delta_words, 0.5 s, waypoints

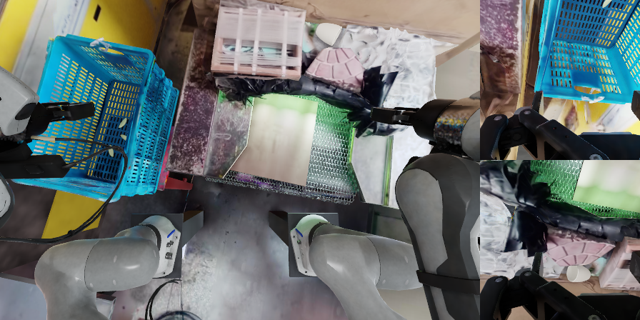R 366 478 187, 0 89 46, -100 -1 2, 88. L -370 463 189, -3 87 49, -100 -2 -2, 87. Camera 867, 2 99 15, 100 -2 0

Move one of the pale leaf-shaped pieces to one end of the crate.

L left 41 down 3 away 40 tipnear 18 cw 4 tipleft 1
